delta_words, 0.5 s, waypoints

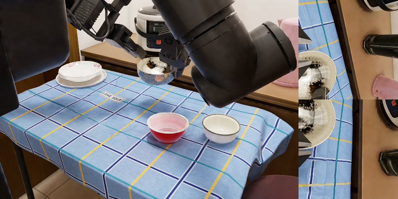R 83 351 805, 8 82 56, 90 18 -39, 8. L -35 311 862, 62 70 35, 59 -13 -80, 29. Camera 496, 0 49 87, 100 0 0

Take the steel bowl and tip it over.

R right 0 close 8 L right 26 down 38 away 14 tipaway 1 tipright 1 open 1
